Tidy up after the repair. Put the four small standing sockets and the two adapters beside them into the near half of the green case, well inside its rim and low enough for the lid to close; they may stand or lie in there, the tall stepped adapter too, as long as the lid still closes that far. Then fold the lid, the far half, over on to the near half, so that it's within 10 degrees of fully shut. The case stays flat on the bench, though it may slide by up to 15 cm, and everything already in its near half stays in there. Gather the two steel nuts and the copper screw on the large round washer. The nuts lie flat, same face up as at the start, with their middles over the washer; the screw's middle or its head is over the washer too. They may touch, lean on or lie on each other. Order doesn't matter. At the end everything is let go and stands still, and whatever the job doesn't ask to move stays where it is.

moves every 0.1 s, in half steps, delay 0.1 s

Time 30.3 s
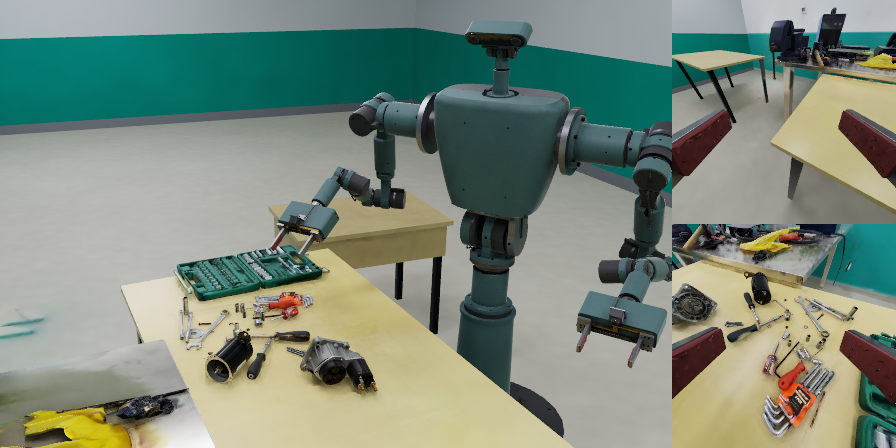C520 R465673666452553430418503558086e529670775 L628672534446526420417500556086e706675651 E500539

B518503517
B518502517
B519502518
B519502518
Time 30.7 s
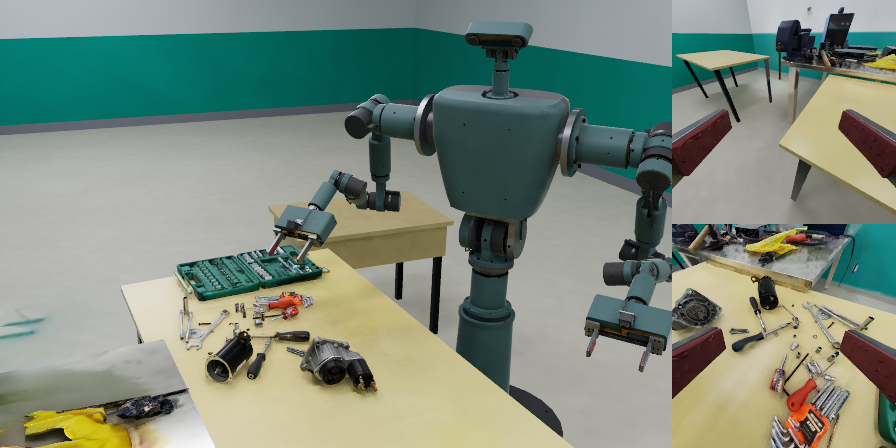C520 R464673658455553428417503555086e525670768 L631672531448526419416500554086e705675649 E500539

B519502518
B519502517
B519502517
B514501512
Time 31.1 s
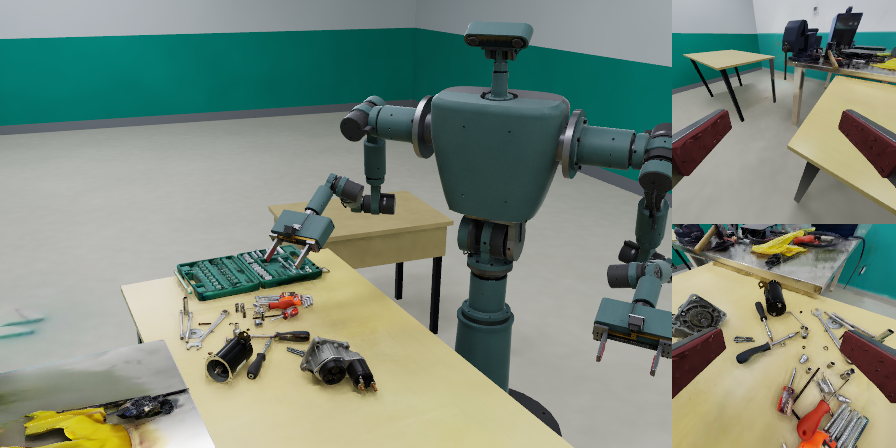C520 R463673647457553427415503552086e520670760 L635672526451526417414500550086e705675648 E500539

B509501507
hold
hold
hold
